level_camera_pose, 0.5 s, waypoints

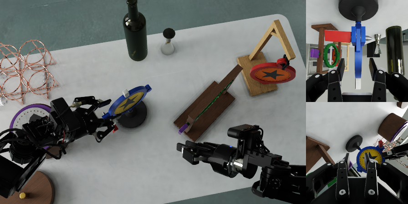R 90 854 134, -69 62 36, -72 -64 -27, 35. L -117 848 240, 69 53 49, -58 1 82, 51. Camera 1011, 0 96 30, 100 0 0
R522714284431562536428436473035 L471712310569553549442501582051

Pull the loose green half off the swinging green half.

R538710292435562545432427503036 L473706297572544553435517574054
